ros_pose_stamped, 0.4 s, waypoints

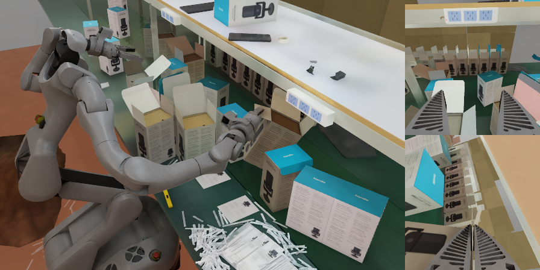R 649 -294 322, 82 56 -9, 21 -15 96, 4. L 334 320 408, 93 -1 -37, -2 -100 -3, 119. Base. Camera -163 -1315 1078, 38 73 -56, 89 -47 0
right_pose: {position: {x: 0.6486, y: -0.2939, z: 0.3221}, orientation: {x: 0.423, y: 0.607, z: 0.629, w: 0.238}}
right_gripper: {position: 0.0036}
left_pose: {position: {x: 0.3337, y: 0.3200, z: 0.4081}, orientation: {x: -0.826, y: 0.019, z: -0.563, w: 0.006}}
left_gripper: {position: 0.1190}
base: {forward: 0.0000, left: 0.0000, turn_left: 0.000}

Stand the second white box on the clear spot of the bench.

right_pose: {position: {x: 0.5897, y: -0.2829, z: 0.3201}, orientation: {x: 0.389, y: 0.628, z: 0.637, w: 0.221}}
right_gripper: {position: 0.0000}
base: {forward: -0.0003, left: -0.0001, turn_left: -0.001}
